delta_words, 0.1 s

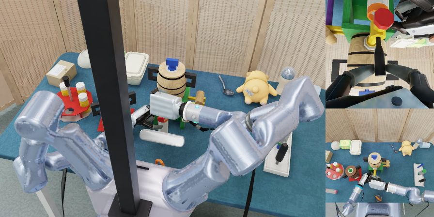R -1 821 816, 1 51 86, -100 0 1, 14, tips 3 79 129, 5 119 136, -7 87 84, -25 86 81, -44 91 80. L -3 940 824, 95 27 -16, 17 0 99, 37, tips 0 65 136, 1 125 145, 11 83 87, 29 84 82, 48 90 80. Camera 1050, 0 72 69, 100 0 0

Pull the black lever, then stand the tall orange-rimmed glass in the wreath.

R left 2 down 4 near 9 tipaway 7 tipright 2 close 11 L right 1 near 1 tipaway 0 close 16t500500500i500500500
